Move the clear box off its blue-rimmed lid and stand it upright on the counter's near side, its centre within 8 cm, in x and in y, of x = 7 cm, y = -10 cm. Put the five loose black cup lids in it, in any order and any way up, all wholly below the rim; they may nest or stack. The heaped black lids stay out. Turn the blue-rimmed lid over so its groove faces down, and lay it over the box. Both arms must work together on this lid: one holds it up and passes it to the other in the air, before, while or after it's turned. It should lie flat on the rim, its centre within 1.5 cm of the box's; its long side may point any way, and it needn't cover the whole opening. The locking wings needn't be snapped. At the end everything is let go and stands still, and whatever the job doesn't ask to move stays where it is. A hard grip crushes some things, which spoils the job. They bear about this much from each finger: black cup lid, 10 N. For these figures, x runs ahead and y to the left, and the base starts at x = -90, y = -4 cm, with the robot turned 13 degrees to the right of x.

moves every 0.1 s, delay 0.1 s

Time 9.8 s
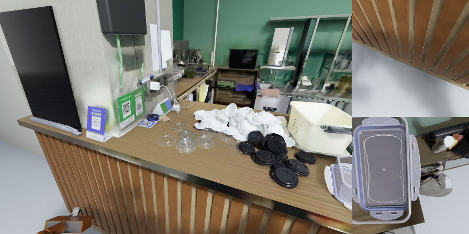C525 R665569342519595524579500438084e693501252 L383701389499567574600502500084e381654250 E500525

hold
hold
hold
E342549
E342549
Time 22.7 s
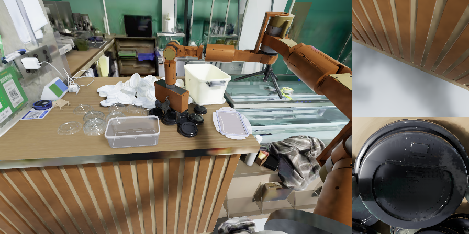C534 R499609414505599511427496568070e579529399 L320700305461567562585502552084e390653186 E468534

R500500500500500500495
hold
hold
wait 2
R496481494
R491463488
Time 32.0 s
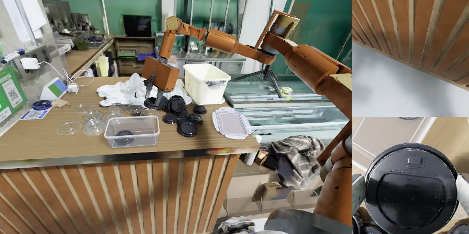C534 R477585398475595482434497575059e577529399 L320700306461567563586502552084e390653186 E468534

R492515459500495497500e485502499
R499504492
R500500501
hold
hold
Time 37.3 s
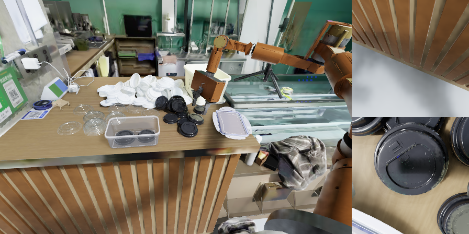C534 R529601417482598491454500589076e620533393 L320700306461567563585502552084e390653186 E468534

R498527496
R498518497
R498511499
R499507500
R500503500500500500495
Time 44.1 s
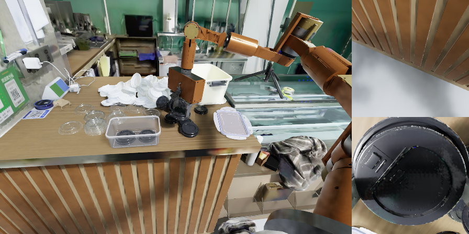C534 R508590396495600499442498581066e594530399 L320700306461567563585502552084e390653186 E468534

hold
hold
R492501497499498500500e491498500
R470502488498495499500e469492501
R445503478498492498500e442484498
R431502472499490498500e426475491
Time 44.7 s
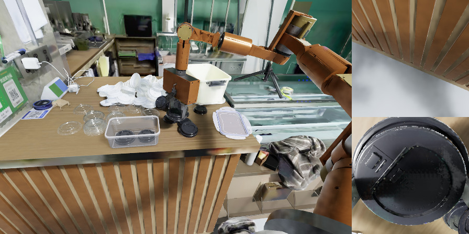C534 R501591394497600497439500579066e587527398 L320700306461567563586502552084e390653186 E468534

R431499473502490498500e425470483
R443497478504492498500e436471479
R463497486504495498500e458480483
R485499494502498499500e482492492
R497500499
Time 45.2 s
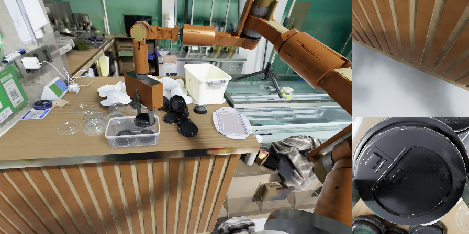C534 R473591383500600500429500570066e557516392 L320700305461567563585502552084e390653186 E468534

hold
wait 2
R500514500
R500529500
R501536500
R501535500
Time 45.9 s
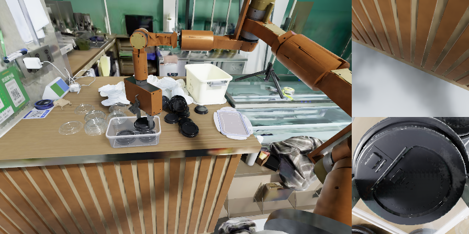C534 R473598384500600500429500571066e556518392 L320700306461567563585502552084e390653186 E468534

R501524500
R501514500
R500506500500500500514
R500501499500500500512
hold
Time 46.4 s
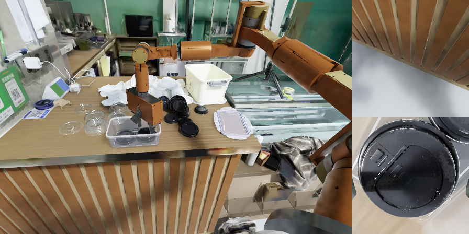C534 R473607384500600500429500571077e556522394 L320700306461567563585502552084e390653186 E468534

hold
hold
hold
R500476500
R500451500
R519450505506494502500
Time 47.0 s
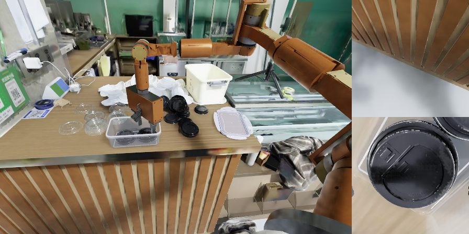C534 R474601383501600500429501571078e557520393 L320700306461567563585502552084e390653186 E468534

R539462509512489503500
R528480507508493502500
R508494503502498501500
hold
hold
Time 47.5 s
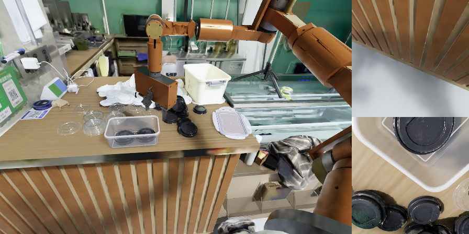C534 R483588386497599510423491563078e569511392 L320700306461567563585502552084e390653186 E468534

hold
R510503504502499500500e509500501
R535511514504498500500e536501505
R563520521506496501500e565505506
R577524518507494501500e581507503
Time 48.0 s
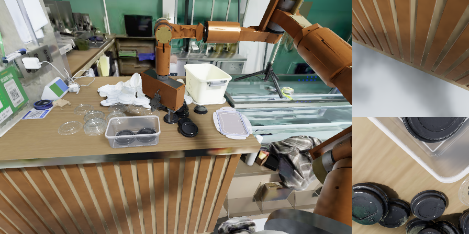C534 R492591389496599514421488560078e577511393 L320700305461567563585502552084e390653186 E468534

R573523509506495501500e576508497
R549516502503497501500e552506495
R520507500e522503497
R504502500
hold
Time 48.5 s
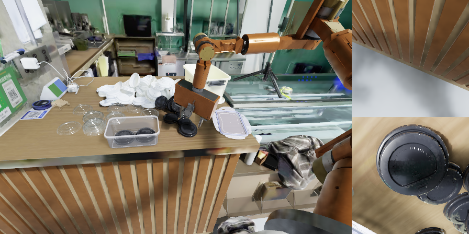C534 R518599392494598521418484554078e603514392 L320700305461567563585502552084e390653186 E468534

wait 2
R499514504
R499529508500500499500
R501522505
R500513503
R499511503
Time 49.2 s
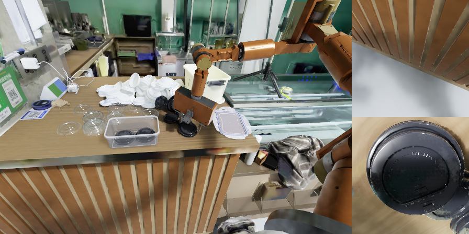C534 R518607394495598521417484554078e602517394 L320700305461567563585502552084e390653186 E468534

R499510502
R499507501
R500503500500500500495
R500501500500500500495
R500500500500500500495
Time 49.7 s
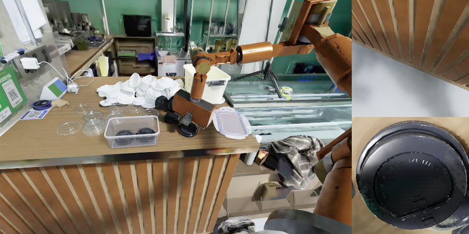C534 R517611395495598521417484554076e601518394 L320700305461567563585502552084e390653186 E468534

R500500500500500500495
R500500500500500500495
R500500500500500500495
R500500500500500500495
R500500500500500500495
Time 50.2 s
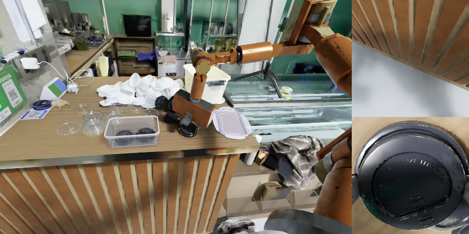C534 R517611395495598521417484554068e601518394 L320700305461567563585502552084e390653186 E468534

hold
hold
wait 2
R496481500
R492461499
R473458495494505500500
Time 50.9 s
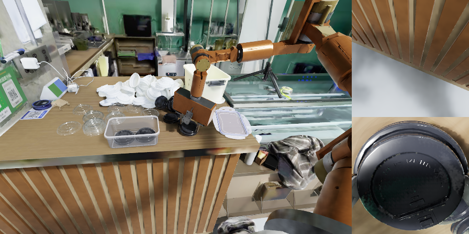C534 R517606395496598521417485554067e599517394 L320700305461567563585502552084e390653186 E468534

R458464490488511498500
R451467487486513498500e446490501
R451467487486513498500
R471481493492507499500
R491495497
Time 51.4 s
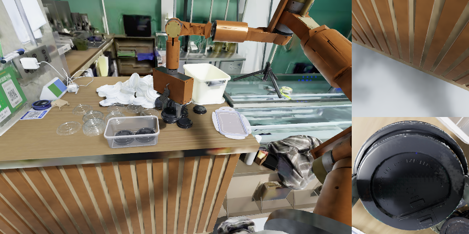C534 R496588390500600501429499570067e581512394 L320700305461567563585502552084e390653186 E468534

hold
hold
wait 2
R490500500e490500500
R465501499e465502498
R437503494501499500500e436506493
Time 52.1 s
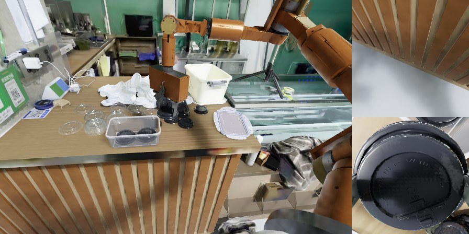C534 R492587391500600500430500571067e575512393 L320700306461567563586502552084e390653186 E468534

R419507486e419510486
R417511477e416514479
R430512473e429515477
R456509479499500499500e455511483
R483505490e481505492
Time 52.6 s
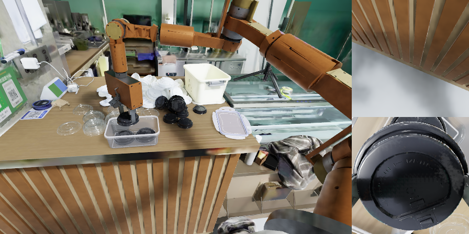C534 R455591382500600501429499570067e541517386 L320700305461567563585502552084e390653186 E468534

R497501499
hold
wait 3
R500515500
R500530500
R501537500
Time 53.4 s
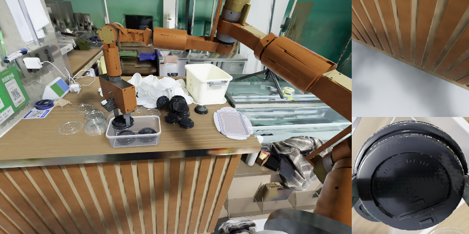C534 R453595381500600500429500571067e536520385 L320700305461567563585502552084e390653186 E468534

R501525500
R501514499
R501510499
R500505500500500500504
R500502501
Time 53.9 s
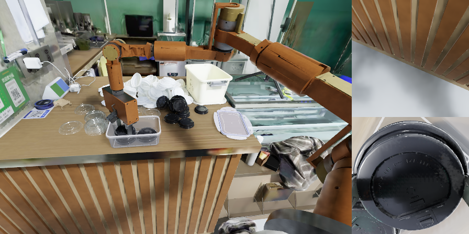C534 R453605381500600500429500571068e536525386 L320700305461567563585502552084e390653186 E468534

hold
hold
hold
hold
R500475500
R500450500
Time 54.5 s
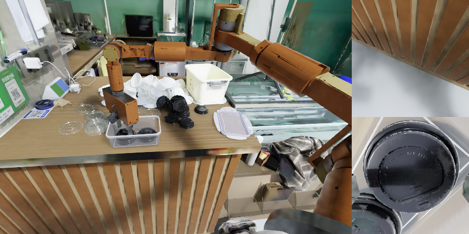C534 R454604381501600500429501571070e536524386 L320700305461567563585502552084e390653186 E468534

R499464500
R500490500
hold
hold
hold
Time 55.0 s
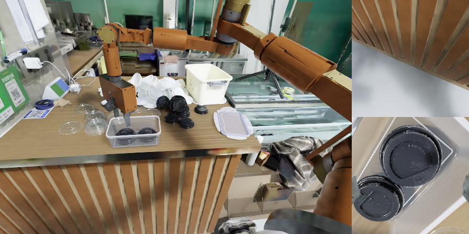C534 R453593381500600500429500571070e539518385 L320700305461567563585502552084e390653186 E468534

R509497510501500500500e509495503
R533486536505499499500e531482508
R565473564508499497500e558467511
R594464579508500496500e582459510
R615465577506500496500e599460505
R624472563503501497500e604468497
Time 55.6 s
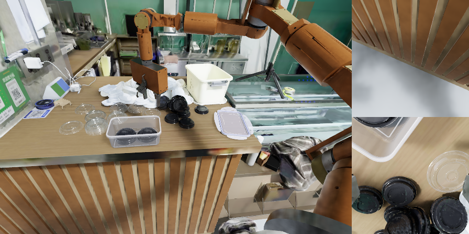C534 R484583407505599510427497568070e562507388 L320700305461567563585502552084e390653186 E468534

R618482544500502498500e598480491
R595491525498501499500e578491489
R558497511e548497492
R521499503e518500496
R504500500
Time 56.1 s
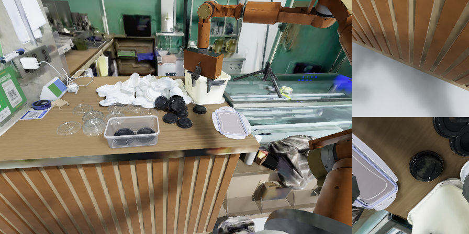C534 R531577424509599510428500569070e601498385 L320700306461567563586502552084e390653186 E468534

hold
hold
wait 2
R500515511500500499500e494506505
R502549533503500497500e485519514
R509576547505499495500e481530520
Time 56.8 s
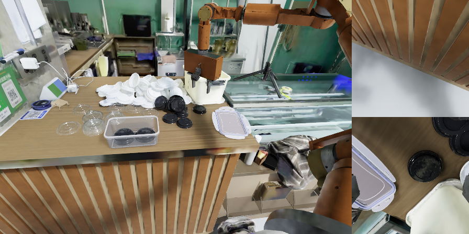C534 R530582427509599511427499569070e601500386 L320700306461567563585502552084e390653186 E468534

R512565537504499495500e485527517
R507531515501500497500e492513508
R501506502
R499500500
hold
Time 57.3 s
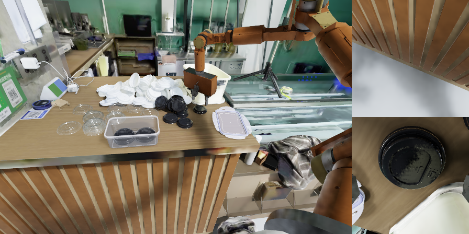C534 R534602439514598515427500568070e596509391 L320700306461567563585502552084e390653186 E468534

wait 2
R504514504
R509528508
R507521505
R504513502
R502512502
R501510502
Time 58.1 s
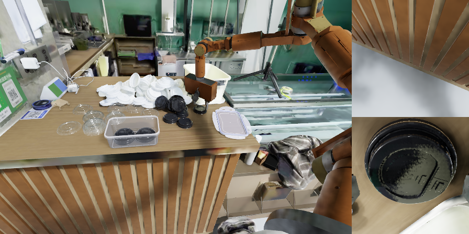C534 R536610441514598515427500568070e596511393 L320700306461567563585502552084e390653186 E468534

R501507501
R500503500500500500495
R500501500500500500495
R500500500500500500495
R500500500500500500495
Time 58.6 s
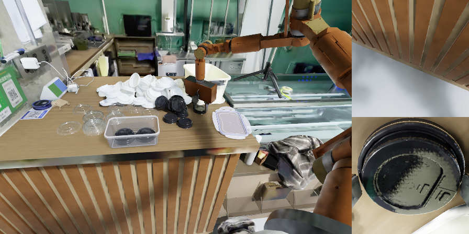C534 R536612441514598515427500568066e595512393 L320700306461567563585502552084e390653186 E468534

R500500500500500500495
R499500500500500500495
R500500500500500500495
R500500500500500500495
hold
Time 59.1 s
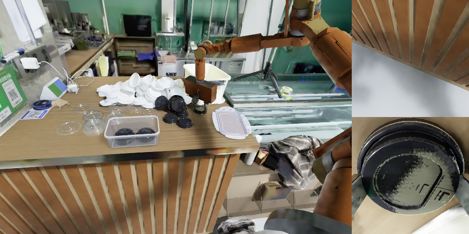C534 R536612441514598515427500568059e595512393 L320700306461567563585502552084e390653186 E468534

hold
hold
R497480497
R495461494
R498458476501508500500
R504464459501516500500
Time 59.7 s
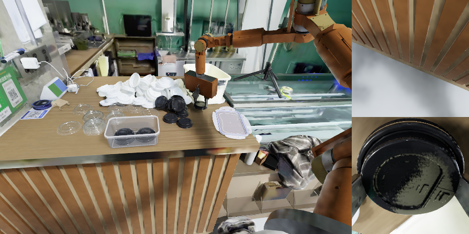C534 R536603439515598515429500570059e597509391 L320700305461567563585502552084e390653186 E468534

R506466452500518500500
R506465453500518500500
R506465453500518501500
R506466453500518501500
R504480473500510500500
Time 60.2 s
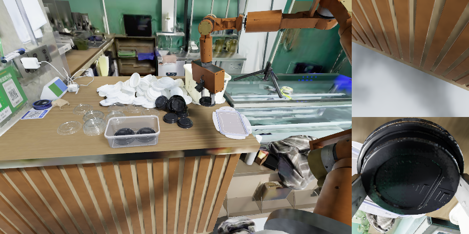C534 R539585414519598509457500590059e603499385 L320700306461567563586502552084e390653186 E468534

R501494493
hold
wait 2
R497500500500502500500e497499500
R489499499500505500500e489498501
R479499497500509500500e479496502
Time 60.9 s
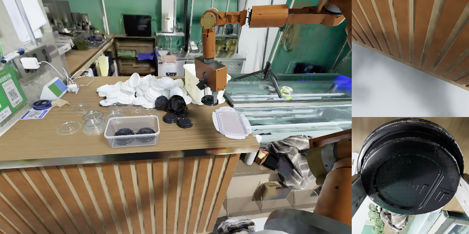C534 R539582410520598508464500593059e603497383 L320700306461567563586502552084e390653186 E468534

R469499495500513501500e468495502
R460499492501516501500e460494502
R453501488501519500500e451495501
R446503484500521500500e445497500
R442505481500522500500e442500498
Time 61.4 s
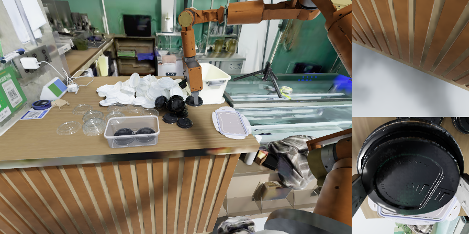C534 R519581406520598503494499600059e584494384 L320700305461567563585502552084e390653186 E468534

R441507477500521500500e442503495
R441509473500521500500e443505493
R443510471499521500500e445507491
R447510470499518500500e450508489
R454510472499516499500e456509489
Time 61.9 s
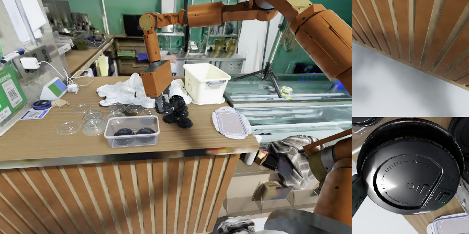C534 R489585393519598494534499594059e556496381 L320700305461567563585502552084e390653186 E468534

R462510474499513499500e464509490
R472508480499510500500e474507492
R484505488499506500500e485504495
R494502495e494502498
hold
